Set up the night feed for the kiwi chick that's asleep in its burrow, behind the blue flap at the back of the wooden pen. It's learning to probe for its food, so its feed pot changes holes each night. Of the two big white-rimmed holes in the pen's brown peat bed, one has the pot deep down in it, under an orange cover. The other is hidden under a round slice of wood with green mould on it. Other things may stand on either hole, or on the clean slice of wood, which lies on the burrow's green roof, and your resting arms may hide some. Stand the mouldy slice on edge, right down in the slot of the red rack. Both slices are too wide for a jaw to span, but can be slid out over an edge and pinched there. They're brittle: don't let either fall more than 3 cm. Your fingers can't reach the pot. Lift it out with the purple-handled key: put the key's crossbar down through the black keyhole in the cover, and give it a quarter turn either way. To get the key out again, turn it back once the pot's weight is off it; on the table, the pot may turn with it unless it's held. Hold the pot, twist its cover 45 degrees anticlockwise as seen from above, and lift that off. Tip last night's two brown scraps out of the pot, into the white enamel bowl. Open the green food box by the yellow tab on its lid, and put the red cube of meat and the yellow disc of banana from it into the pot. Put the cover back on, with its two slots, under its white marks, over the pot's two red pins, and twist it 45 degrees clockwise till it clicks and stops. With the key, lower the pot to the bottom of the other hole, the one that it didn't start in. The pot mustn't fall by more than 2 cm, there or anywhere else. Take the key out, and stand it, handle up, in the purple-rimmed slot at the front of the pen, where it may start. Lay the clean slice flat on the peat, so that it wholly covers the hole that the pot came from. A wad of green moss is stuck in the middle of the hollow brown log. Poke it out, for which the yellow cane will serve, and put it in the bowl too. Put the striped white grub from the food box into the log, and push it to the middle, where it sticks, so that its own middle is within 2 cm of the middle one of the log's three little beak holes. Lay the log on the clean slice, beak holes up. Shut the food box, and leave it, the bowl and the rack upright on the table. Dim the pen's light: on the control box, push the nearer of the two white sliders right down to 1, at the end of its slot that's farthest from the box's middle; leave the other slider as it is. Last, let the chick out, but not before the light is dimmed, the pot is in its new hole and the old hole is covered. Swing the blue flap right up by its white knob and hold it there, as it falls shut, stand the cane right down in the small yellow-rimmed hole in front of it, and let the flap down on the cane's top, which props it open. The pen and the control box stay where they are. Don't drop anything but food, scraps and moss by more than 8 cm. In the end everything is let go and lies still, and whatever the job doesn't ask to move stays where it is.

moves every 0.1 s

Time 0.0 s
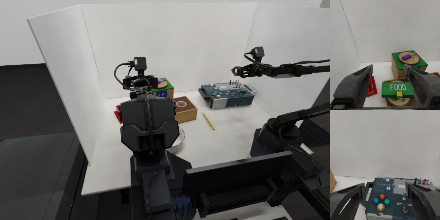C536 R603588470473529592404499472069 L470583431478518596597508521069

L500506502497499492500
L500511504494498485500
L499514507491497482500
L498513509491496481500
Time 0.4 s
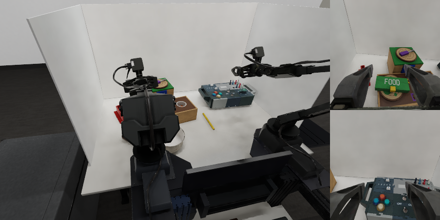C536 R603588470473529592404499472069 L471588432480530593597491524069

L498511509491495481500
L498511509491495481500
L498511509490494482500
L498511509490493482500
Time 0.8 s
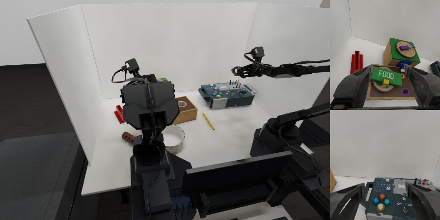C536 R603588470473529592404499472069 L471594434483546587590471533069

L498510509490492482500
L498510509490492483500
L498510509489492485500
L498510509489492485500
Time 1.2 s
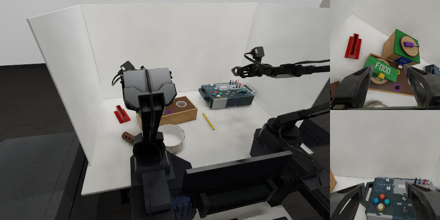C536 R603588470473529592404499472069 L471601436487563576575456549069

L498509509489491486500
L498510508489490486500
L498509509489490487500
L498508509488490487500
